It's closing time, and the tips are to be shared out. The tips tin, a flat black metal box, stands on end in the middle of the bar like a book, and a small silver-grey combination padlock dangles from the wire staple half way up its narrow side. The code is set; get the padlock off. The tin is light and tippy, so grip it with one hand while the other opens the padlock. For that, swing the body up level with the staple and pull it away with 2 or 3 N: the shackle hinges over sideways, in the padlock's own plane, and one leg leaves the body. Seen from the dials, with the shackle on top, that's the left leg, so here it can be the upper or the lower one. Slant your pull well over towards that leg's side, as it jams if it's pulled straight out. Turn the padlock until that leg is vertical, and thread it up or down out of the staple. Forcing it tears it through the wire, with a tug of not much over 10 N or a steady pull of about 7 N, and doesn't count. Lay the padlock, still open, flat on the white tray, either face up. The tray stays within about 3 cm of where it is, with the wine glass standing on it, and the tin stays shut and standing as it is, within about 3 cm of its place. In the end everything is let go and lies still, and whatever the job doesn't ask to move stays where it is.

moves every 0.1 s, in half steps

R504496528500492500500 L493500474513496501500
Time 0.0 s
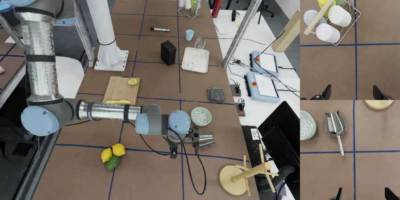C555 R519704323503600507489507401088 L555692732500600504486504401088

R506492558500484500500 L485498446525492503500
R512484613500468500500 L468498393548488501500
R515476659500456500500 L452498346567484498500
R517472695498446501500 L440502308581486489500
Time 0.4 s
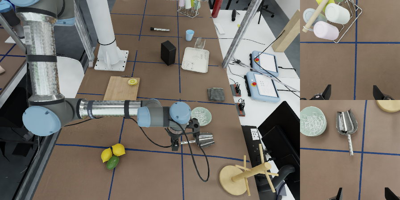C555 R520703332502600507497507400088 L553692724499599517489517402088

R517468718498440501500 L431502286587488481500
R518468730498438501500 L427506272586498467500
R519468736500436500500 L424508267581504460500
R518468739500436500500 L423512265572516450500
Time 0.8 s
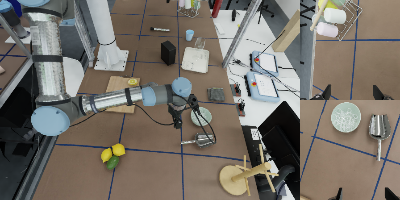C555 R523699357500600506521506403088 L545693698504586551496551414088

R517470740500434500500 L422516263566524444500
R517470740500434500500 L421520262557534436500
R515472741500434500500 L419524260549542431500
R515474741500434500500 L418530258540552428500
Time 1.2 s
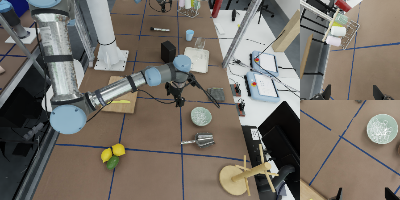C555 R525696386498600506547506412088 L535695671527564572504574432088

R515476741500434500500 L420534257533560425500
R515478741497434499500 L423538262524568426500
R515480741497434499500 L425540266518574427500
R513482742499432498500 L429544275511582431500
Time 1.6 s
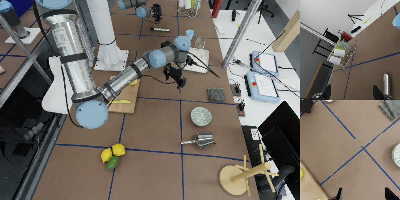C555 R527693415497600505569506428088 L526699643561540568513580442088

R513484742499432498500 L432546283507586436500
R514486744500432500500 L436548290500592443490
R514490744500430500500 L439552295497596450490
R513494742500430500500 L443556302489600460479
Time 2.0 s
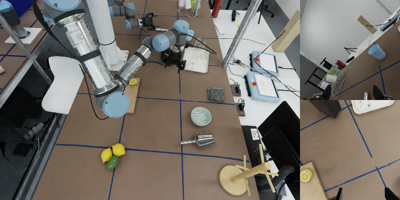C555 R529691447496600503588505453088 L518705615591515538512578439086

R513498742500430500500 L448560306485602469479
R513502742499428498500 L453564310478604483474
R513506742499426498500 L456568315472604494479
R515512741499424498500 L465574321469600510474
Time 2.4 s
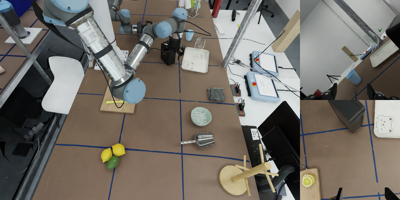C555 R531692476495600502598505481088 L513711592600505496493573432065

R515518741499424498500 L472576328467598523480
R515526741499422498500 L484584335466590543476
R515532741499420498500 L494588345465582557481
R516538728499420498500 L508586367468566570486
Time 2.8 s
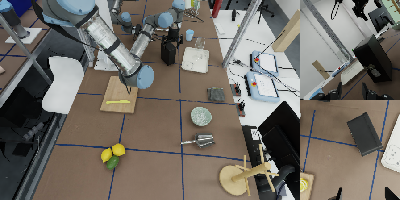C555 R533695504495600500599505513088 L511720572589514456457559432045

R516542717499422498500 L520582386471552575491
R514540683500432500500 L525570413478536570495
R512536651500442500500 L528558435485524562500
R509526603500460500500 L522540460490514544500
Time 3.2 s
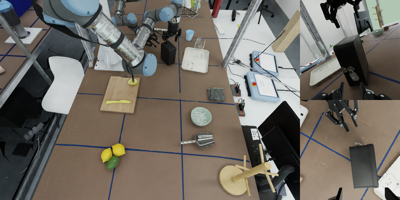C555 R535700527496600498591504541088 L514729560573532439431536437038

R506516565500474500500 L516524476495506529500
R502508537500486500500 L509512487498504515500
R500504519500494500500 L506506494500502507500
R500500512 L502502496
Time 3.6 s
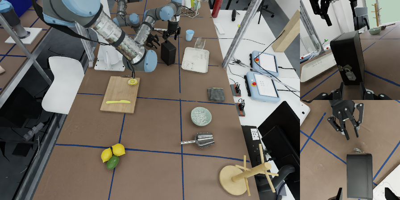C555 R535701532496600498587505548088 L515731558568537437427529438038

R500500507
R500500504
hold
hold
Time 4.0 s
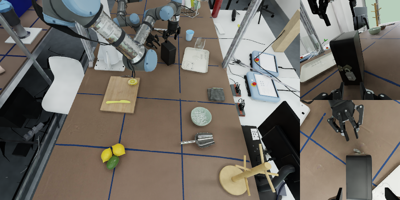C555 R535701533496600498587504549088 L516731558568538437427529438038

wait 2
R494508502502500496500 L507502503494504506500
R486518504504500491500 L512504504489510512500
R480534506506502487500 L522508505476522525500
R475550506508502486500 L529510505465532534500
R480560506507502489500 L532510501457540541500
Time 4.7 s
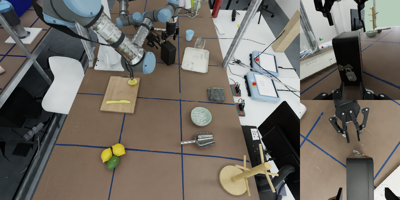C555 R534705534501600500588499548088 L518732558560537429420517442038

R486568504505502492500 L532510499453544546500
R492566503 L530512495453548549500
R497564499 L527510490451548550500
R501556497 L522508486454546548500
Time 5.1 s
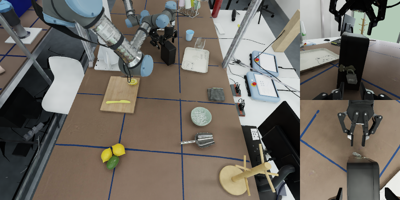C555 R532712535503600502588496548088 L522733557538531413410490458038

R501546497 L517508482457544544500
R500532496 L512506481470532531500
R500522496 L509506480480522520500
R500514496500500500469 L505504485489512512500
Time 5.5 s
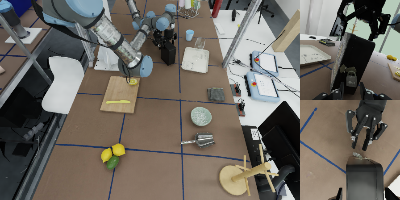C555 R532716535504600502588496548088 L524734555521522405408472473038

R500510496500500500469 L502502489494506506500
R500506496500500500469 L501500494
R500506496 L501500497
R500504496500500500479
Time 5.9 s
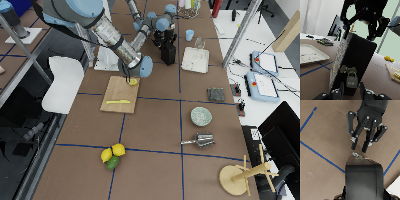C555 R532716535504600502588496548070 L524735554519521404408470476038

R500504496500500500487
R500504496500500500487
R500504496498500501487
R500504496
R500504496
R500504496
R500504496
R498504494
R498504494
R498504494
R498504494 L502502492
R498504494 L503504486
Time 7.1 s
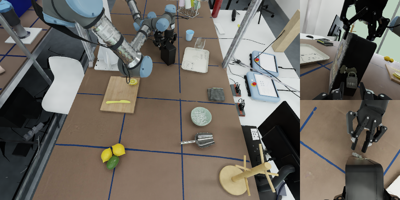C555 R533716535504600502588495548070 L524735553518520404408469476038

R498504494 L504504481
R498504494 L505506478
R498504494 L503506479
R498504494 L503506482
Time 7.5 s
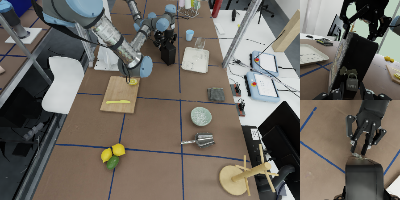C555 R533716535504600502588495548070 L525735551518520404408469476038

R498504494 L500504486
R498504494 L501504490
R498504494 L498504494500500500476
R498504494 L500504496500500500476
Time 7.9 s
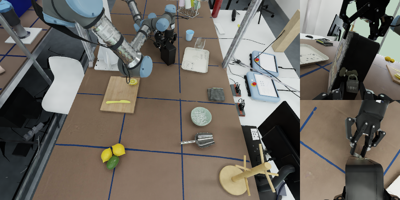C555 R533716535504600502588495548070 L525735550518520404408469476038

R498504494 L498502497500500500476
R498504494
R498504494 L499500498500500500484
R500504496 L499500498500500500488
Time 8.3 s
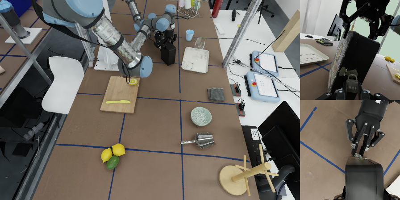C555 R533716535504600502588495548070 L525736549518520404408469476026

R500504496 L499500498500500500488
R498504497 L499500498500500500488
R498504497
R498504497
R498504497
R498504497
R498504497
R498502497
R498502497
R498502497 L498500501501504509490
R498504497 L496498500499508517490
R498504497 L493496500498512534490
R498504497 L492496503498518549490
R498504497 L489494502500520559490
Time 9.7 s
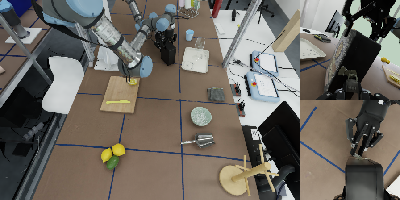C555 R533716535504600502588496548070 L524735549513521403410461479026

R498502497 L489492505499522567490
R498502497 L489490505502524570490
R498502497 L489488505503524572490
R498504497 L490488506505522572490
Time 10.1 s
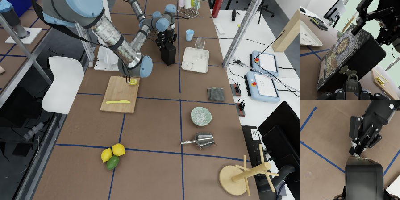C555 R533716535504600502588496548070 L523734549496522403425435488026

R498504497 L490488506508518573490
R498504497 L492488505514512574490
R498502497 L492488505516506575490
R498502497 L493488504518502574490
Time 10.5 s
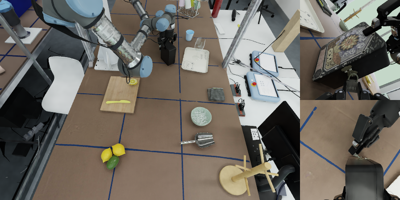C555 R533716535504600502588496548070 L521733549483523404448415489026

R498502497 L495486503518500574490
R498502497 L495486503518498574490
R498504497 L497486502518496574490
R498504497 L498488504523494573490
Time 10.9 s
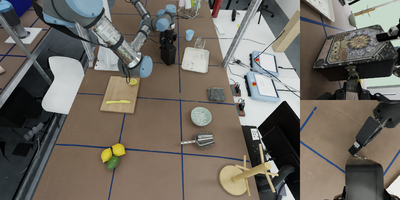C555 R533716535504600502588496548070 L520732550476524406476405482026

R498504497 L498490504526494571490
R498502497 L498492504530492571490
R498502497 L497494502532490570490
R498502497 L497496502532488570490
